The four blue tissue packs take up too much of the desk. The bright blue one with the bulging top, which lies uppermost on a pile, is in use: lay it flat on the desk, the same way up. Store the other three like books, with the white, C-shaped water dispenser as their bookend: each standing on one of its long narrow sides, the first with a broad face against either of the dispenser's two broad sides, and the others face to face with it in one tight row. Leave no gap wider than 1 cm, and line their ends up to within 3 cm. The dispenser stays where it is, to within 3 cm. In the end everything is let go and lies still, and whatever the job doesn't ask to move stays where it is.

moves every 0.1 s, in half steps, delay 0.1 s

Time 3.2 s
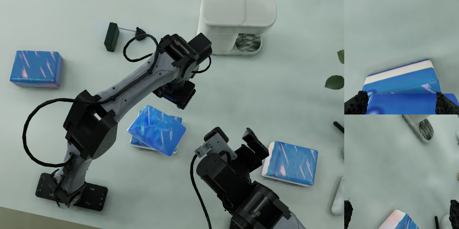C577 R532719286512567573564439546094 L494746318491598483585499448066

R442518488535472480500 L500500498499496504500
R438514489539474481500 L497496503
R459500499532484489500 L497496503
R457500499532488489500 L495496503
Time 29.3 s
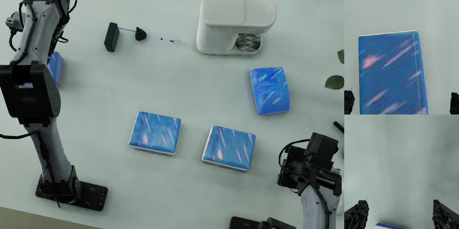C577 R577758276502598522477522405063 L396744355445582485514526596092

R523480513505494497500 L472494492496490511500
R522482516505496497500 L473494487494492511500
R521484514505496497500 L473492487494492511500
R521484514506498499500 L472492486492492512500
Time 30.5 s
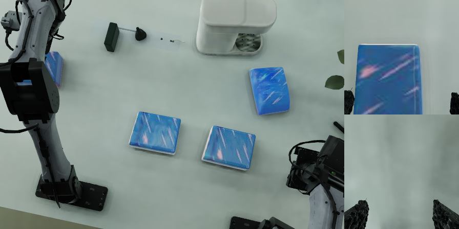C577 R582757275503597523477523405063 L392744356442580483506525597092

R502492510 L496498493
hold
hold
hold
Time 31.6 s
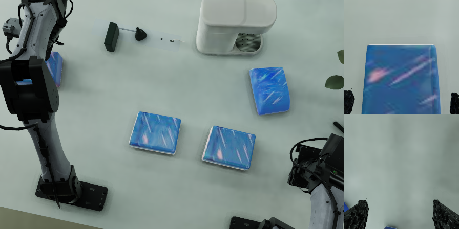C577 R582756277503597525478525406063 L390748351441577477504531595092

L498536498510500500500
L497518497512500499500
L497504495514500499500
L497496495512500499500
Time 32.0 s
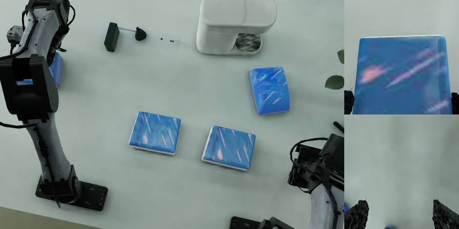C577 R582756277503597525478525406063 L390755349441577476504533594092

L497490497514500499500
L498488502516500501500
L498486502516500501500
L499492506514500499500
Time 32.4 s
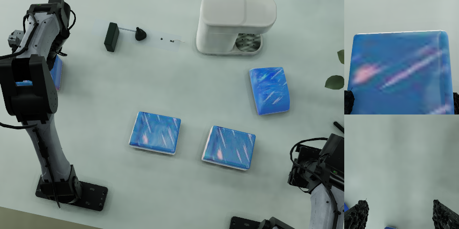C577 R582756277503597525478525406063 L390757347441577475504533594092

L500496508514500499500
L500500508514500499500
L500506508514500499500
L500504508512500499500
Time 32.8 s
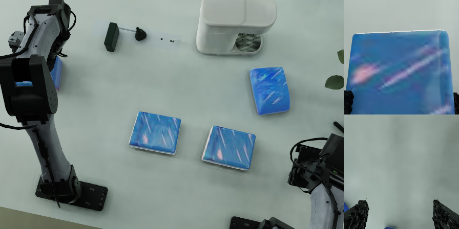C577 R582756277503597525478525406063 L390758347441577476504533594093

L502502508514500497500
L502500510514500497500
L502500510514500497500
L502500510514500497500
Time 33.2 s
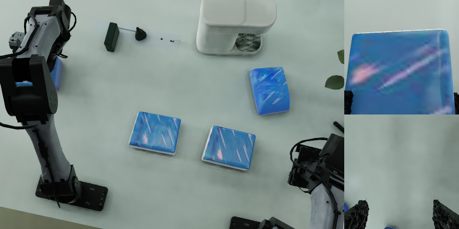C577 R582756277503597525478525406063 L390758346440576476504533594093

L502500510514500497500
L502500510512500497500
L503500512509500496500
L502502510507500496500
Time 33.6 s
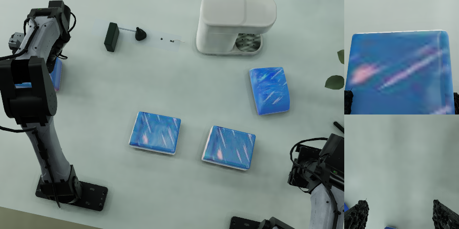C577 R582756277503597525478525406063 L389758346440577478504530595093

L502502510505500497500
L504502507
L503502505
L503502505
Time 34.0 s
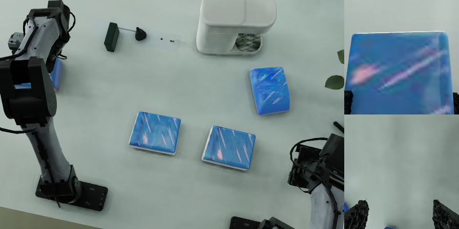C577 R582756277503597525478525406063 L389758346440577479504529596093

L503502505
L503502505
L503502505
L503502505
L503502503
L501500504
L501500504
L501500504
L501500504
L501500504
L501500504
L502502498504500499495
L500502492508500498495
L501502487510500500495
L501502485510500500495
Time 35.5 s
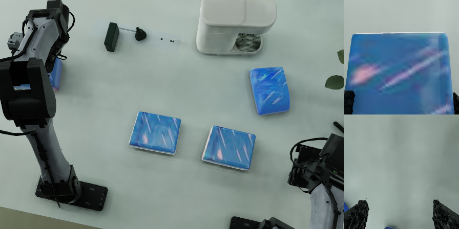C577 R582756277503597525478525406063 L389758347440578481504526596089

L500502480510500500495
L501502475512500497495
L500500471516498499495
L500500469516498499500
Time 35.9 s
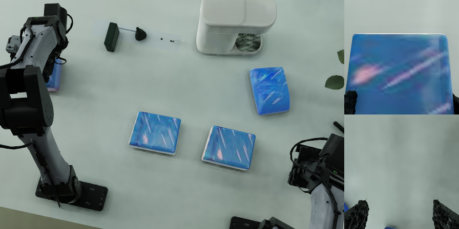C577 R582756277503597525478525406063 L389757346440579488505518598085

L499500466520498498500
L500500461522500497500
L499498459524500497500
L499500459524500497500
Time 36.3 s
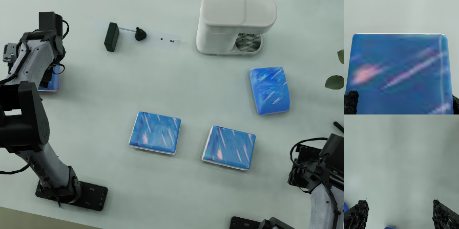C577 R582756277503597525478525406063 L389754343441581503504499600082

L499500459524500499500
L499500457526500498500
L500502461524500499500
L499502467520502500500
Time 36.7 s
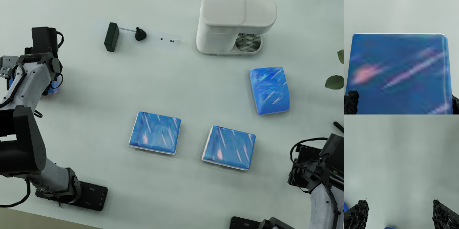C577 R582756277503597525478525406063 L389753340442580517503481598082

L498504472516502501500
L499504476516502501500
L499502476519502502500
L499498478519502502500
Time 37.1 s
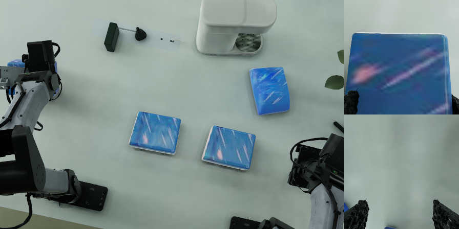C577 R582756277503597525478525406063 L389752337444577531503465594082

L498496480521502502500
L499496484521502502500
L497494484523500503500
L497490486525500503500
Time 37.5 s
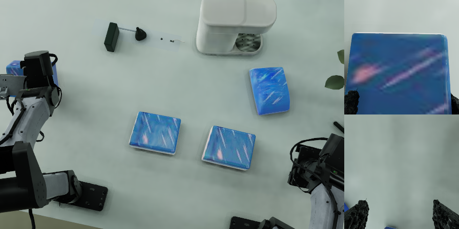C577 R582756277503597525478525406063 L389751335445573541503452588082

L497488488527500502500
L496486489527500502500
L496484482535500503500
L495482477544500503500
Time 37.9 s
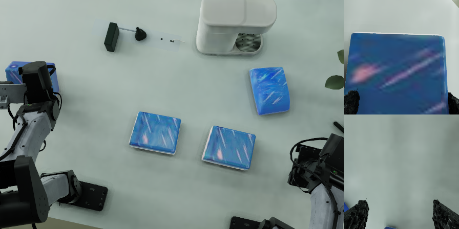C577 R582756277503597525478525406063 L390750333446568550503442581082

L496498462540500504500
L496510454535498503500
L497522439507498503500
L498532423480498502500
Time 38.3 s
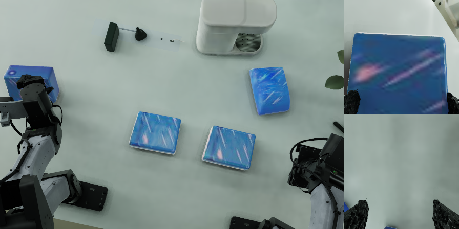C577 R582756277503597525478525406063 L390751327447555565502424566081

L498532435470498502500
L498536425453498502500
L499542412439498503500
L496526407433498504500
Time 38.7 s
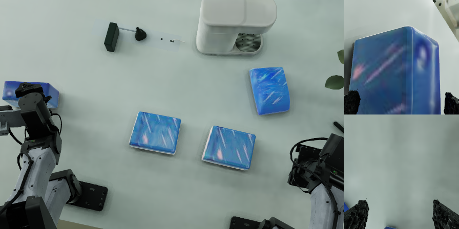C577 R582756277503597525478525406063 L390751321447558562502427569081

L493512411434498506500
L491498422436496506500
L489482431438494507500
L486460456447494511500
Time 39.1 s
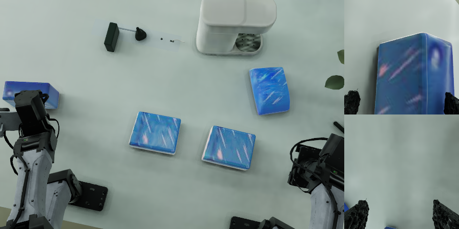C577 R582756277503597525478525406063 L390748315448569551502442582081

L487450476454496512500
L490476472459496511500
L494498464465498510500
L495514456469496509500
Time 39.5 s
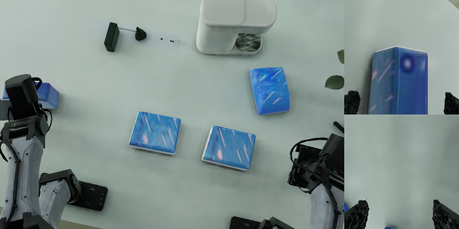C577 R582756277503597525478525406063 L389739317447573543502451587081

L494514462473498510500
L493508469478498511500
L492506471480498511500
L493506475482498510500
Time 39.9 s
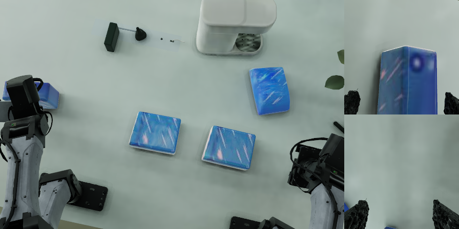C577 R582756277503597525478525406063 L389740315447575540502454589081

L493504479485498507500
L495500487491498504500
L496498493
L500498498
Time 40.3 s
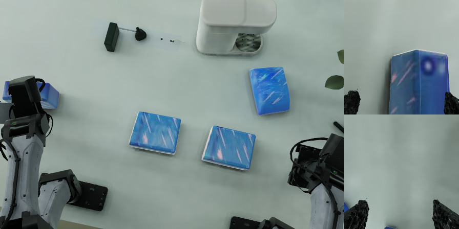C577 R582756277503597525478525406063 L388740312444576533503462592081

hold
hold
hold
hold
L503500532492496500512
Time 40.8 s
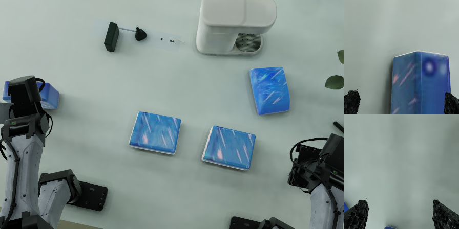C577 R582756277503597525478525406063 L388740311443576532503463593081

L505498560480494500512
L501496563482492502507
L499508543476492501500
L498510521472494502500
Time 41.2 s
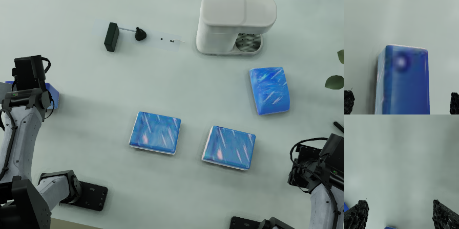C577 R582756277503597525478525406063 L389740322443578525504472596092

L499522515464496502500
L498536502460496503500
L499534484467496501500
L497530478476496501500
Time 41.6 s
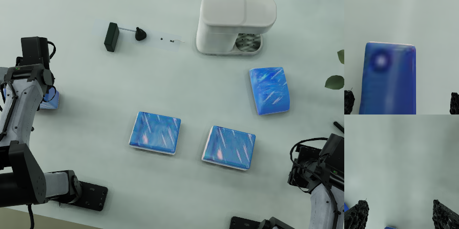C577 R582756277503597525478525406063 L389743327443581513504487599092

L498522482484496501500
L499524486486496501500
L499524488486496501500
L499522488488496503500
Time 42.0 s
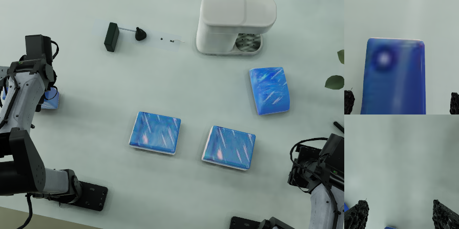C577 R582756277503597525478525406063 L389747326443582506504495600092

L499520488490496502500
L499522488492496502500
L497518488492496502500
L499514488494496501500
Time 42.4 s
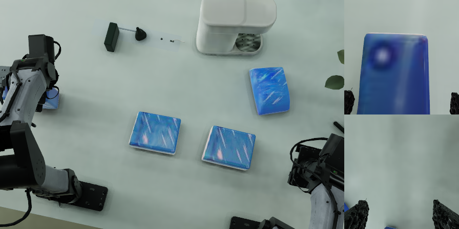C577 R582756277503597525478525406063 L389749326442582503504499600092

L498510490
L500508490
L498508490
L498508490
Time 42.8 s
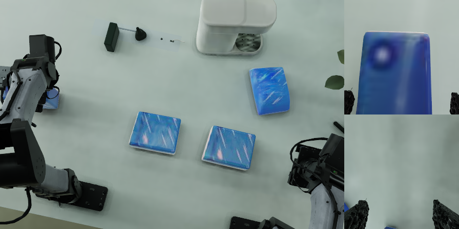C577 R582756277503597525478525406063 L389750326442582502504500600092

L500508490
L500506492
L500506492
L500504492
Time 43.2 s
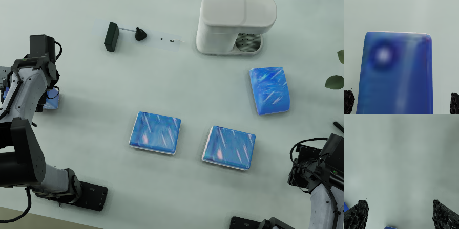C577 R582756277503597525478525406063 L389750326442581502502500600092

L500504492
L500504492
L500504492
L500504492
L501504494
L501502496
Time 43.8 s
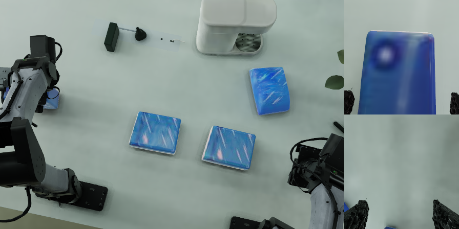C577 R582756277503597525478525406063 L389750325442581501502500600092

hold
hold
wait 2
L500500500500500500460
L500500500500500500460
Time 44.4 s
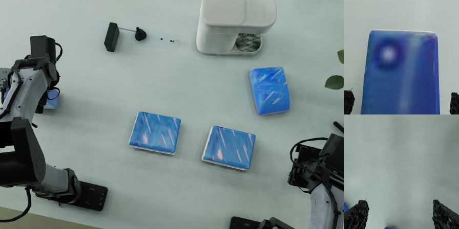C577 R582756277503597525478525406063 L389751325442581500502501600083

L500500500500500500460
L500500500500500500460
L500500500500500500460
L500500502500500500460
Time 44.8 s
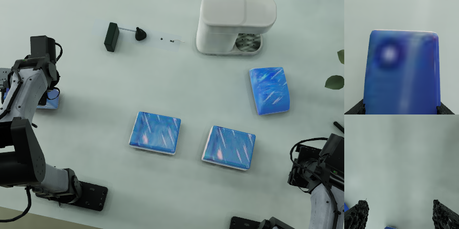C577 R582756277503597525478525406063 L389751325442581500502501600048

L500500502500500500460
L500500500500500500460
L505484497498504498490
L510470492495506497490
L536458496495518495490
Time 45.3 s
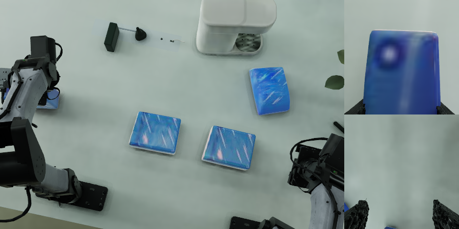C577 R582756277503597525478525406063 L389751324442581500502502600047

L558446502498530492490
L578438510502542489490
L585436514508546488490
L562450513508534490490
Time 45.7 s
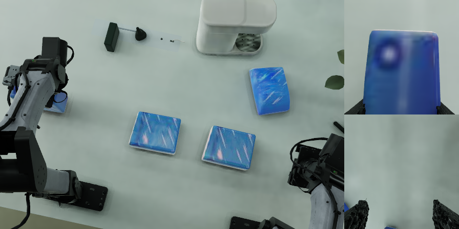C577 R582756277503597525478525406063 L396747323443582503514506599047

L564456513506536490490
L570458511505540493490
L560460514507534492490
L565456515509538492490
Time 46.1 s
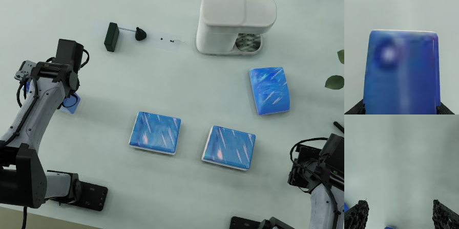C577 R582756277503597525478525406063 L408742324448584515536506593047

L569456516507542492490
L556460514507534492490
L565458519508538490490
L570454522508542490490
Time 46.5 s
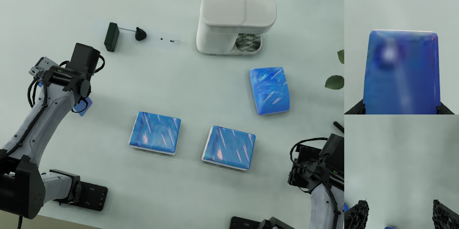C577 R582756277503597525478525406063 L417740325452585523553507584047

L586446526510550490490
L597442530512556489490
L593442533512556487490
L593444531512556487490
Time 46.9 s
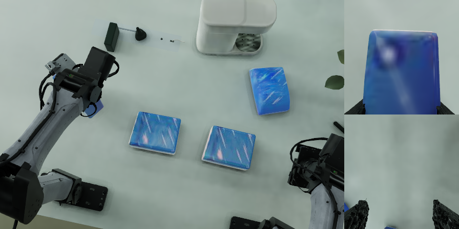C577 R582756277503597525478525406063 L428738326460586531572509569047

L594446535512556487490
L596446537513558485490
L597446540513558485490
L600446544515558483490
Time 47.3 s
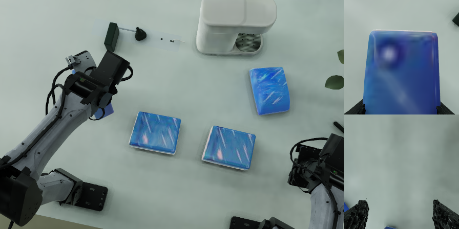C577 R582756277503597525478525406063 L438736326468588536586511550047

L604446547516560480490
L609448548516560480490
L609454548516562480490
L611456550516562478490
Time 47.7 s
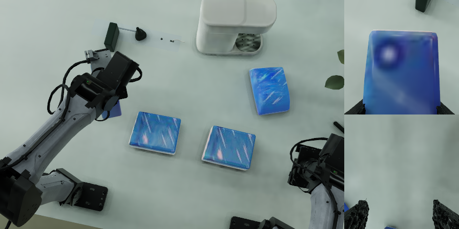C577 R582756277503597525478525406063 L449734327481589541597511521047

L611460550516562478490
L613460551516562478490
L617458550518564478490
L617456550517564476490
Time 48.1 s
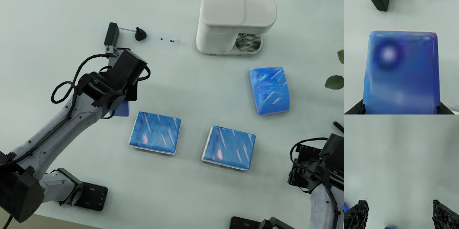C577 R582756277503597525478525406063 L459735329494591541599509494047

L617456548517564476490
L619456548519564475490
L621458548519566473490
L622458545519566473490
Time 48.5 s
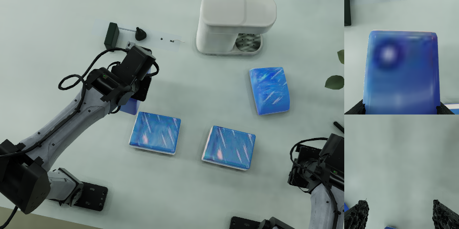C577 R582756277503597525478525406063 L470737331507592539594507467047

L622458545519566473490
L624456545520566471490
L626456542520566471490
L625458540520566471490
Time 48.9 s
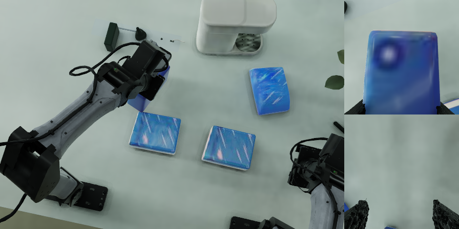C577 R582756277503597525478525406063 L480740334518593533582504443048

L627458540520566469490
L627460538518568470490
L626460536518566468490
L628460534518568468490
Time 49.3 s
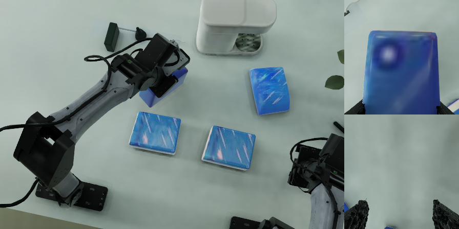C577 R582756277503597525478525406063 L491743336528593525563502423048

L627462530518568468490
L629462527515568466490
L626466524513568466490
L623468518511566467490
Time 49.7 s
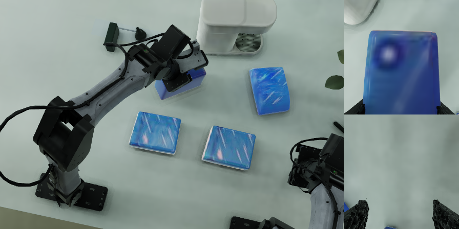C577 R582756277503597525478525406063 L504745339538591516540500408048

L618472513510566469490
L610472509508562470490
L589468503504548472490
L577468504504540472490
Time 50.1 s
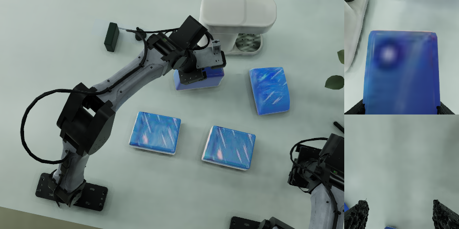C577 R582756277503597525478525406063 L517748342545589508517500401048

L568468504504532472490
L569470508504530472490
L565472506504526472490
L556476504503522475490
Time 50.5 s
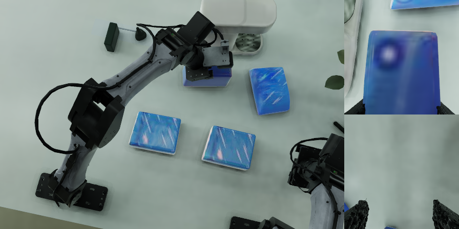C577 R582756277503597525478525406063 L524749344549587502504501400048

L547482498501518477490
L543486499502516479490
L541490499500514480490
L541494499500514480490
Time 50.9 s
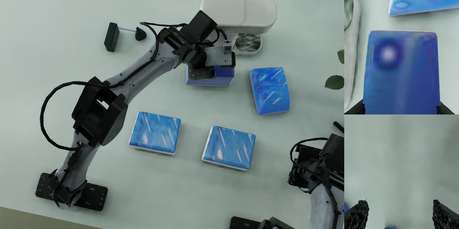C577 R582756277503597525478525406063 L525750344551586501500501400048

L541496499500512480490
L539494500500512482490
L539494500500512482490
L537492500500510482490
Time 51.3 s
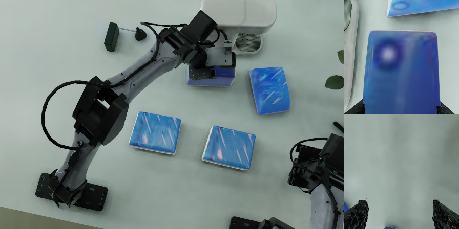C577 R582756277503597525478525406063 L526750344551586500499501400048

L537492500500510482490
L537492500500510482490
L537492500500510482490
L533492499501510484490
L524492499501508487490
L516490499500504492490
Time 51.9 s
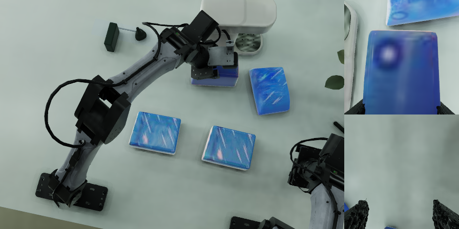C577 R582756277503597525478525406063 L529751345556583498496501400048

L508490498
L504490501
L502490502
L500490502
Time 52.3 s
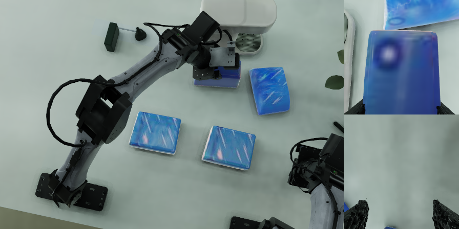C577 R582756277503597525478525406063 L530751344557582497494500400048

L501490504
L501490504
L501492504
L501492504
L501492504
L501492504
L501492504
L498494502
L498496502
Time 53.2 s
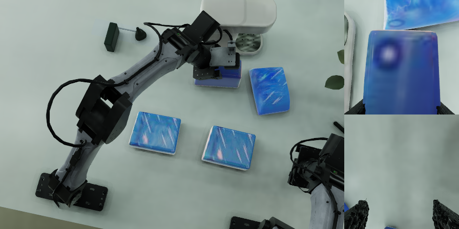C577 R582756277503597525478525406063 L531750344558582497494501400047

L498496502
L498496502
L498496502
L498496502
hold
L498496502
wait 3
L500496500502500500532
L500496500502500500532
L500498500502500500527
